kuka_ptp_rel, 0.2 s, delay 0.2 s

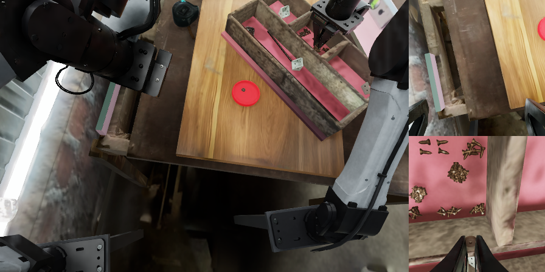R joints -13 139 125 -81 3 46, 436 -382 112, -11 -3 -99, -85 -51 11, 10. L joints -36 88 77 -53 -5 -8, 307 64 240, 40 -19 -89, -45 -89 -2, 91. Camera 54 2 598, 31 -10 -95, -13 -99 6

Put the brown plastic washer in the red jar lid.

R: PTP_REL {A1 3.62, A2 -4.66, A3 -7.83, A4 3.34, A5 1.09, A6 4.71}
R: GRIP(3.9)
